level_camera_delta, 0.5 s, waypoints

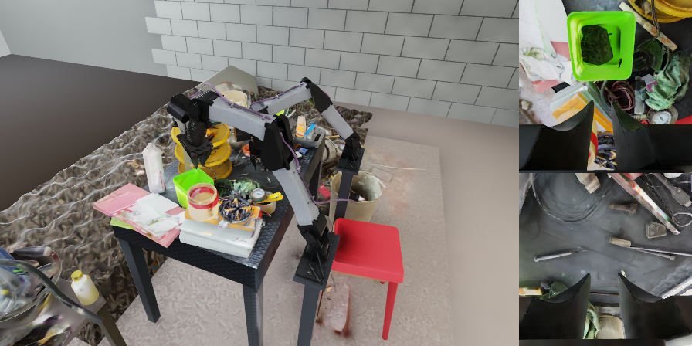R -5 764 1103, 0 99 17, 100 -1 6, 35. L -216 591 880, -29 89 34, 76 0 65, 22. Camera 807, -1 58 81, 100 1 0

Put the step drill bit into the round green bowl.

R520501477501491499487 L500500500500500500499
